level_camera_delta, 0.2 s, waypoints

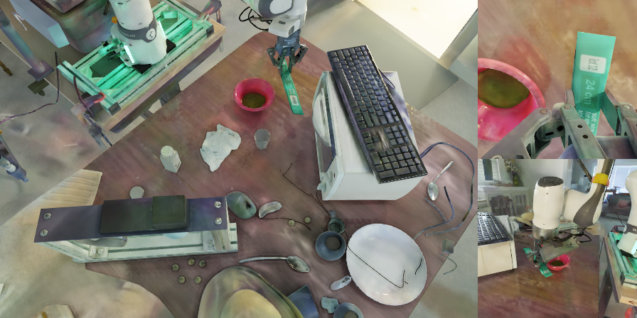R 152 879 796, 1 98 -22, 98 4 19, 33. Camera 965, -1 89 45, 100 1 0

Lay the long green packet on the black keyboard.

R498488500500500500467
